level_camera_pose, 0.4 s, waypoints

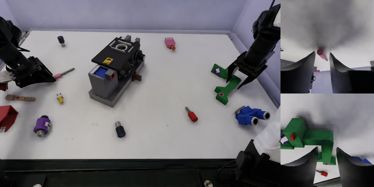R 385 446 444, 6 100 8, 65 2 -76, 43. L -350 463 466, 17 98 13, -62 0 79, 34. Camera 483, 2 76 65, 100 -3 0
R596611361506600508565502424043 L412616366517598513438500579034

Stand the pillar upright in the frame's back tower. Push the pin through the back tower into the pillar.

R595614360507600506564501423044 L413617366517598512438501579035
